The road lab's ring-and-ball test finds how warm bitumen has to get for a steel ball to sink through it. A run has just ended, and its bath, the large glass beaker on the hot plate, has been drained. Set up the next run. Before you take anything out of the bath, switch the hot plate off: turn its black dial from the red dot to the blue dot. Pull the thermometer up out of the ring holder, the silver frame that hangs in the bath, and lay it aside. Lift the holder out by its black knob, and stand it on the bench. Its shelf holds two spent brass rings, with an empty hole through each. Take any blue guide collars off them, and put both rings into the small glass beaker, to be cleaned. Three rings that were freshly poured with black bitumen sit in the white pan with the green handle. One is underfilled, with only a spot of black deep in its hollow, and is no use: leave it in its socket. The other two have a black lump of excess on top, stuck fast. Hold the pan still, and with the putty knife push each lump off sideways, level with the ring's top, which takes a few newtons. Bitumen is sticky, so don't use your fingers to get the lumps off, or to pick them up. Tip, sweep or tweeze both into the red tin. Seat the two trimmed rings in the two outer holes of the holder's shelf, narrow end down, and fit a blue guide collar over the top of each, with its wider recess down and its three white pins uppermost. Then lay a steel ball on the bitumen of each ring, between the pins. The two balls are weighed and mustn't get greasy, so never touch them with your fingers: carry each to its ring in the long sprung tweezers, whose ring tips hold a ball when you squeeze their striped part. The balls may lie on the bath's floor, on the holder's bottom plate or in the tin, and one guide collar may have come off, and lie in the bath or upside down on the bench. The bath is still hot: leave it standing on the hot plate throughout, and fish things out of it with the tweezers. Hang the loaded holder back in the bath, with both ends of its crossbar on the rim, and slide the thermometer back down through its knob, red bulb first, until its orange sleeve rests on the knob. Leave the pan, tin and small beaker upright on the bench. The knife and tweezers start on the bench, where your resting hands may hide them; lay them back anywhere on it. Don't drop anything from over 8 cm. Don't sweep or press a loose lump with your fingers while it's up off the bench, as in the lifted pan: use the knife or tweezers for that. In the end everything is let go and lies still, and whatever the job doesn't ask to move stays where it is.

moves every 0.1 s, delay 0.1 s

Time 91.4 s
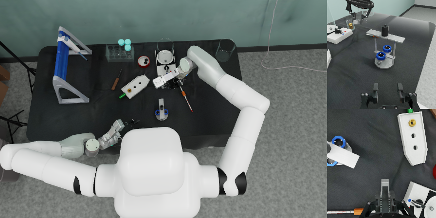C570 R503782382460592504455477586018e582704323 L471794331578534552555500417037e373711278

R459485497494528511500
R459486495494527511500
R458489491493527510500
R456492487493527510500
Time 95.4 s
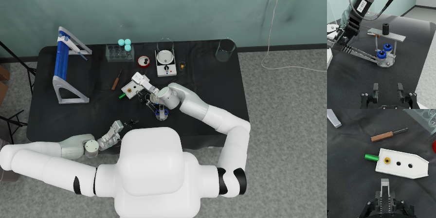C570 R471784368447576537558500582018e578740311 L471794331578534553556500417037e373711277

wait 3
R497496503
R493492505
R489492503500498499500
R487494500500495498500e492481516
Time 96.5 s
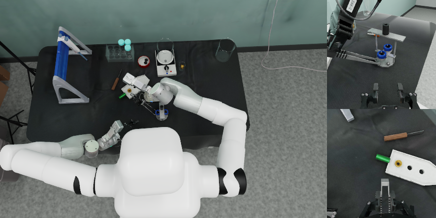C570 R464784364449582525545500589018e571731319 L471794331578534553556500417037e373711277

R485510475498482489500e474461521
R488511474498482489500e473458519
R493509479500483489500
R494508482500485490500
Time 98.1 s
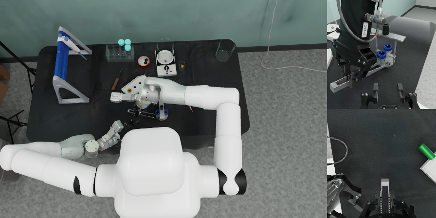C570 R463793349464593503508500600018e559706329 L471794331578534553556500417037e373711277

R500503502
R500504500
R500503499
R499502499
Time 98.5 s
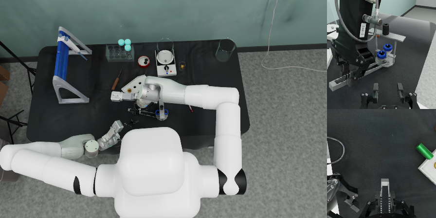C570 R463794350465593503508500600018e558706329 L471794331578534553556500417037e373711277

hold
hold
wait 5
R502501501
R503501503
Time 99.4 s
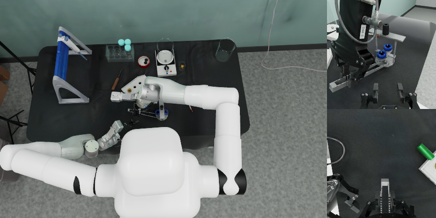C570 R462794350464593503507500600018e558706329 L471794331578534553556500417037e373711277

R503501503500500500490
R502500503
R502499502500501500484
R501499502500501500485
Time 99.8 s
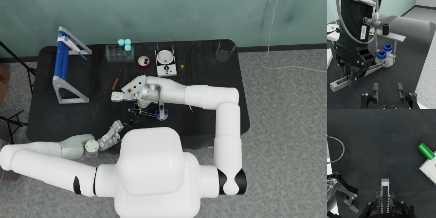C570 R463794350464593502507500600016e558706329 L471794331578534553556500417037e373711277

R501499501500501500485
hold
R499497501
R498494501
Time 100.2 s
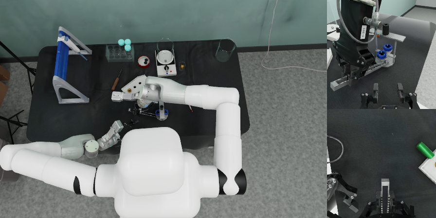C570 R463794350465593503508500600016e558706329 L471794331578534553556500417037e373711277

R498495501e499492501
R499496501e499493501
R501498502
hold
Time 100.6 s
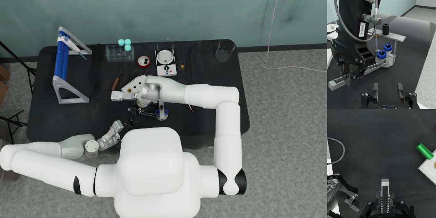C570 R463793350464593502508501600016e558705329 L471794331578534553556500417037e373711277

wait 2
R495497500
R490496499
R481492497
R476489497
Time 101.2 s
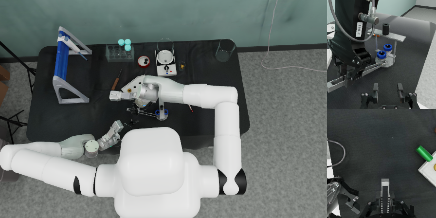C570 R460792350465594503508500600016e556705329 L471794331578534553556500417037e373711277

R482483496502501505490
R491478496503502509490
R504468493503504517490
R510459492504506523490
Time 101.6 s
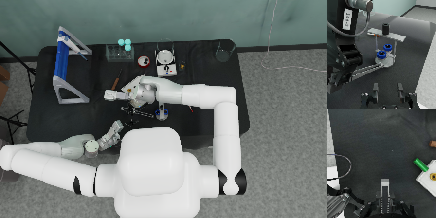C570 R455785349456590507510497599016e559705328 L471794331578534553556500417037e373711277

R516453492504508526490
R518451491505508528490
R525458494505508529490
R532467498505509528490
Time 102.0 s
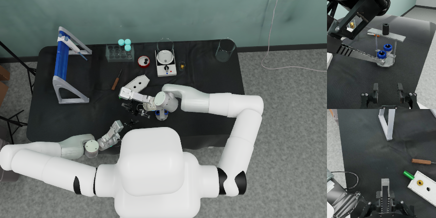C570 R460763345424561521522494597016e587711318 L471794331578534553556500417037e373711277

R542482506505510527490
R548491510505509528490
R551503512503508525490
R550508512502508522490
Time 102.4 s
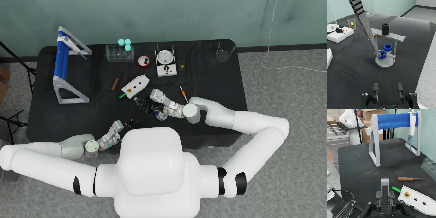C570 R474755348410528534534495594016e606717302 L471794331578534553556500417037e373711277

R542512510501506513490
R534515507500504506490
R520511504500502503490e507505486
R512513502e503506491
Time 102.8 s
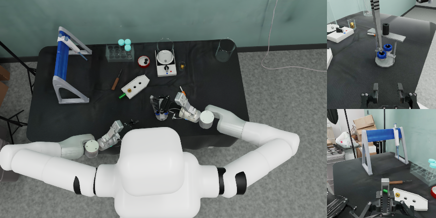C570 R488757351409510540540499591016e613719291 L471794331578534553556500417037e373711277

R505508500
R502503501
hold
hold
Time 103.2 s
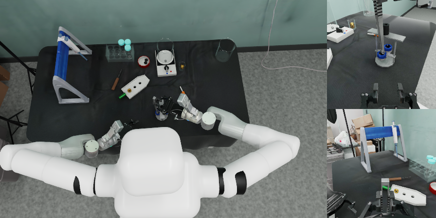C570 R490760351409510541541500591016e613721289 L471794331578534553556500417037e373711277

hold
R501500501
R501500502
R500500502
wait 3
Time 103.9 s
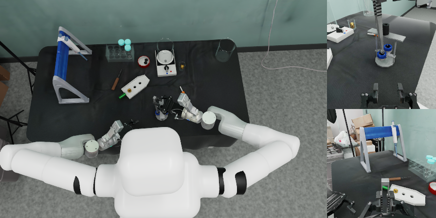C570 R490760352409510541541500591016e613721289 L471794331578534553556500417037e373711277

hold
R500499500500500500509
hold
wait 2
R500500500500500500509
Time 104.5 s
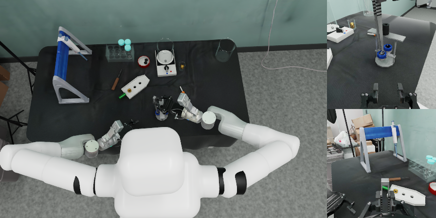C570 R490760352409510541541500591017e613721289 L471794331578534553556500417037e373711277

hold
hold
hold
hold
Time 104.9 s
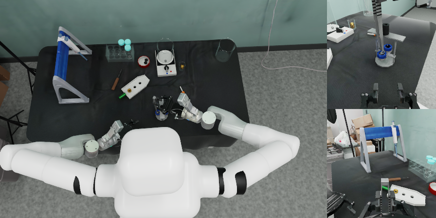C570 R490760352409510541541500591018e613721289 L471794331578534553556500417037e373711277

hold
R499495500
R497489500
R491482502
R485479504500502500500
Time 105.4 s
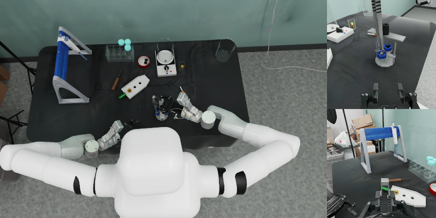C570 R489758352409511541541500591018e613720290 L471794331578534553556500417037e373711277

R483473515501507500500
R484468524501511501500
R484461534501515501500
R483456539500517500500
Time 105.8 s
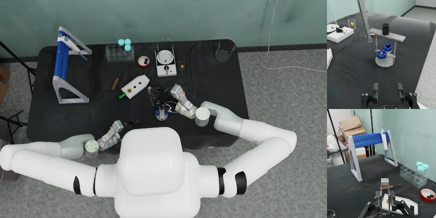C570 R485748361416511553554500584018e610720295 L471794331578534553556500417037e373711277

R487457545501518501500
R492462550502519501500e472509527
R503477556501520500500e472511523
R510485558500520501500
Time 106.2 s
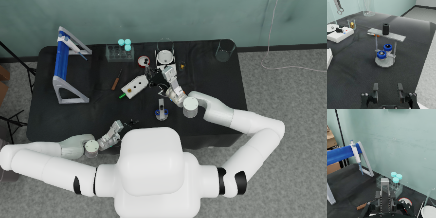C570 R483734381435511575575500566018e602722305 L471794331578534553556500417037e373711277

R517495560500520500500
R519497559500519500500
R520499559500519500500
R521498560500519500500
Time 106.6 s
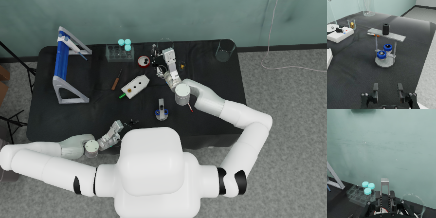C570 R492732405458512590591500542018e591724312 L471794331578534553556500417037e373711277

R520498558500518500500e466507516
R520498557500518500500e462507515
R515502546500515501500
R511504535500512500500
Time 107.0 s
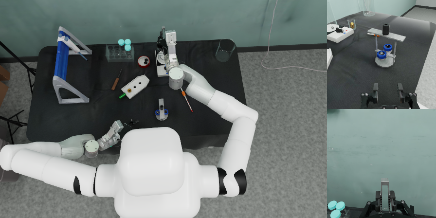C570 R501731428483512598598500517018e580726319 L471794331578534553556500417037e373711277

R506512520500507500500
R502521510500503500500
R500538501
R499548497
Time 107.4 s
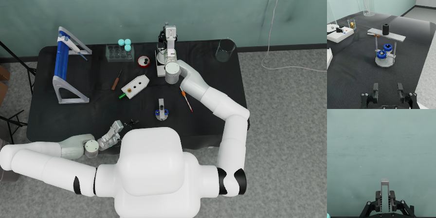C570 R504738436492511599600500508018e572729320 L471794331578534553556500417037e373711277

R498553496
R498552496
R499540496
R499529497e493514493
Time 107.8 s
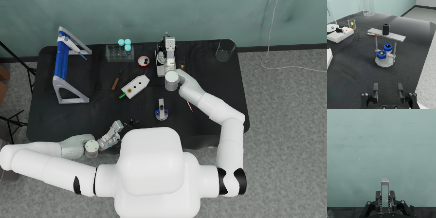C570 R504754435492511599600500508018e570734318 L471794331578534553556500417037e373711277

R498513498e495509496
R499507498
hold
hold
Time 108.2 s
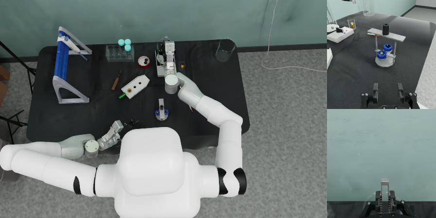C570 R504760434492512599600500508018e568737317 L471794331578534553556500417037e373711277

hold
R499503499500500500506
R498507498
R498510498
R498512498
R499512499
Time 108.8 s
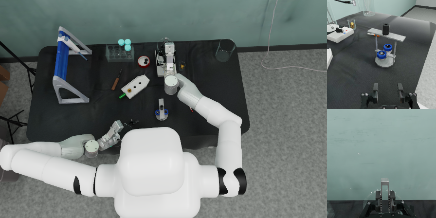C570 R504762434492512599600500508018e567738316 L471794331578534553556500417037e373711277

R499511499
R499507499501500500490
R498504499
R498503499500500500484
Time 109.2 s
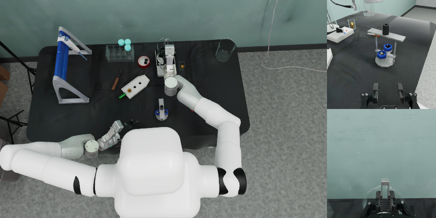C570 R504765434492511599600500508017e566739316 L471794331578534553556500417037e373711277

R499502499499500500484
R499502499499500500484
hold
R500496501
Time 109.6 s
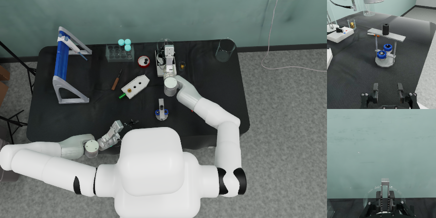C570 R504765434492511599600500508017e566739316 L471794331578534553556500417037e373711277

R500491502
R500487502
R501485503
R501491502
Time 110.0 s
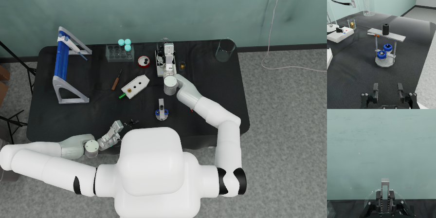C570 R503761434492512599600500508017e567738317 L471794331578534553556500417037e373711277

R502495501
R502499500
hold
hold
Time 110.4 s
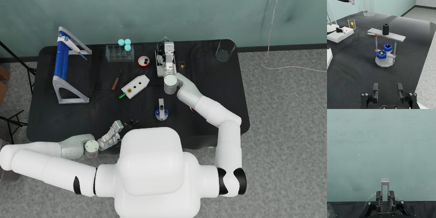C570 R503760434492512599600500508017e567737317 L471794331578534553556500417037e373711277

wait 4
R500492501
R500484501
R500465502
R501453503
R501444504
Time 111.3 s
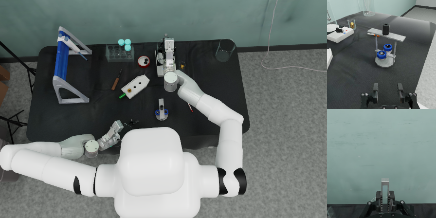C570 R504750435492513599600500508017e570734318 L471794331578534553556500417037e373711277

R501444503
R500456497502498500490
R501468492502496500490
R504487476502491501490e529505487
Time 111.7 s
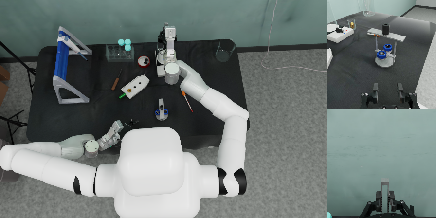C570 R504734434490511599600500510017e574728319 L471794331578534553556500417037e373711277

R505494463503487502490e542509478
R509508447502483502490
R510511438502479502490
R512521435502478501490
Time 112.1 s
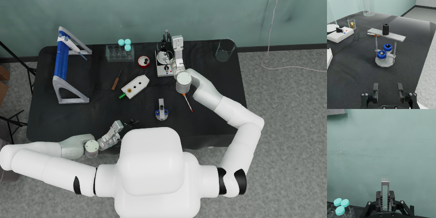C570 R504731418469506595595502531017e590730310 L471794331578534553556500417037e373711277

R512527437503479501490
R512533437502479501490e541498451
R512534438502479501490e535495453
R513533439501480502490
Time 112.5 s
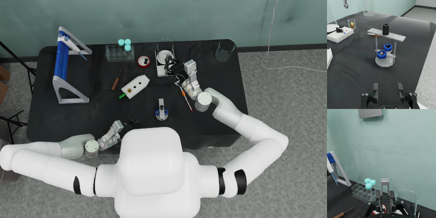C570 R506739389437499578578502563017e609727290 L471794331578534553556500417037e373711277

R512534438501479501490
R511533438502479501490
R512533440502480501490
R510530448501483501490
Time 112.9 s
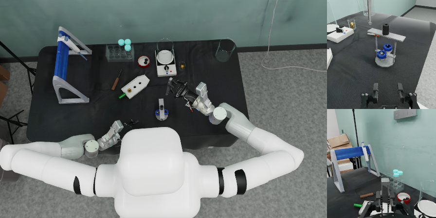C570 R508748366418494557557501582017e616724279 L471794331578534553556500417037e373711277

R508526457501485500490
R499519472501491500490
R492515485500496500490
R488512492
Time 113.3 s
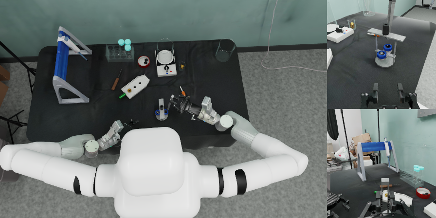C570 R509757352410492542542499591017e618723275 L471794331578534553556500417037e373711277

R490512496
R495508498
R497504498
R499502499
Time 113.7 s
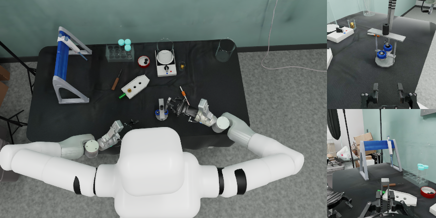C570 R506760351409492541541499591017e617726277 L471794331578534553556500417037e373711277

R499502498
R499502498
R499502498
R499501499
R499501499
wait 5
R501501498
R503502497
R503501498
hold
hold
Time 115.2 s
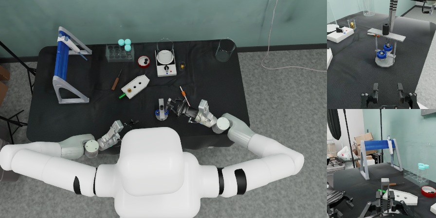C570 R507760350409492541541500591017e617726276 L471794331578534553556500417037e373711277

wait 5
R500500500500500500509
hold
hold
hold
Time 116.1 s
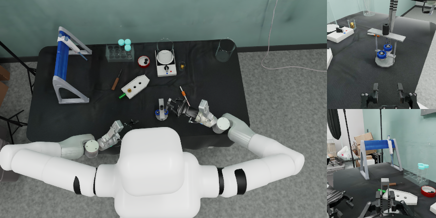C570 R507760350409492541541500591017e617726276 L471794331578534553556500417037e373711277

hold
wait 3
R500500500500500500509
hold
hold
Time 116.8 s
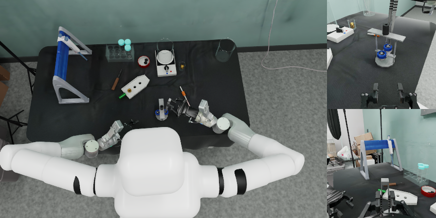C570 R507760350409492541541500591018e617726276 L471794331578534553556500417037e373711277

hold
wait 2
R502494500 L503497503500503499500
R503489501 L507494506501505499500
R512485504499501498500 L515487517502510498500
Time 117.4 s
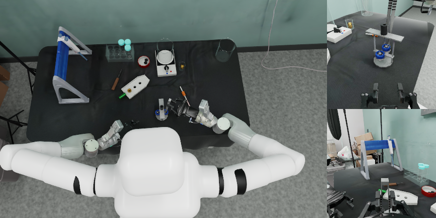C570 R507759349409492541541500591019e617724275 L472794331579534550554499416037e373711278

R519485507497502496500 L523482523502516496500
R526492515491505489500 L530474533504521495500
R529498521486507483500 L535470538504524494500
R530506523484508480500 L533472537505522495506
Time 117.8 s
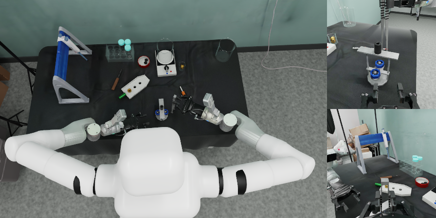C570 R516758354412512546547508588019e621716271 L484785340593526525527497404037e378712289

R528514523483509479500 L528476532505518496506
R525523522482510478500 L519485521503512497505
R523526520482510478500 L513490515502507498500
R520528519482509479500 L506496507501503499500
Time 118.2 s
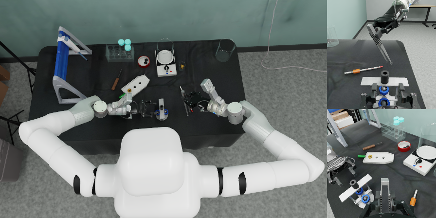C570 R527767360426547548560515578019e622711270 L492778348597521509509500400043e385713300

R519528520482509479500 L503497503
R519529521482509479500
R517528521482508479500
R517529521482508479500
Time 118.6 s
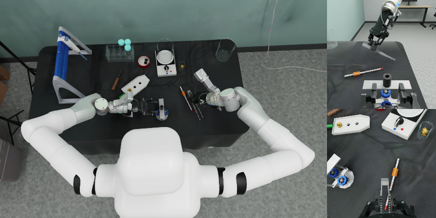C570 R539784367456583534577514562019e616716284 L493778350598521507507500400043e386714302

R516529522482509479500
R516530521481509479500
R515532520480508479500
R515529519485507481500
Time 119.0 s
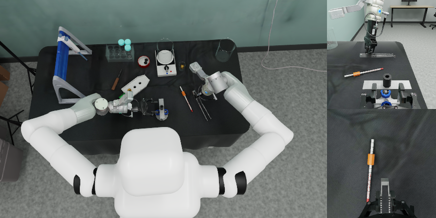C570 R545796372482597513586509550019e605719301 L493778350598521507507500400043e386714302

R518523521490506482500
R509519513494503490500e467481527
R504516508498500495500e480489515
R503507505
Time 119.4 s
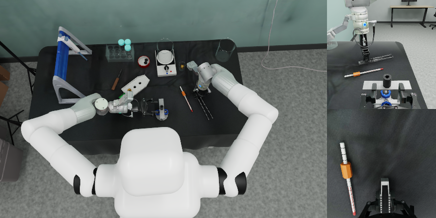C570 R550807376500600499590501543019e591710317 L493778350598521507507500400043e386714302

R502502502
hold
hold
R501501501501500500506 L509503501
L518506502
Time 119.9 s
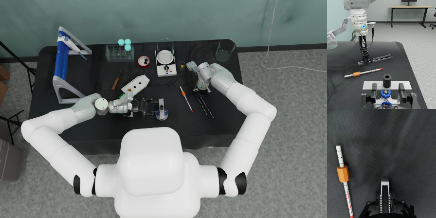C570 R550808377501600499590500543019e590709318 L494778350598521507507501400043e386714302

L522507501
Re495485505 L520506500
Re494482506 L511504500499501500460
R502500500 L503503500499501500460
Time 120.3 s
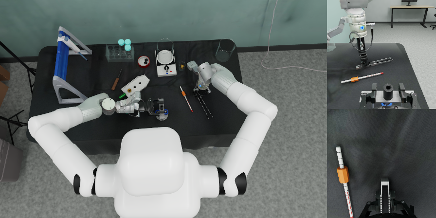C570 R550808377500600500590500543018e589707319 L501779350598520507507501400038e390716306

L499502501499499501468
L499501500500499501483
Re495490504 L498501500500500500483
Re495490503 L498501500500500500483
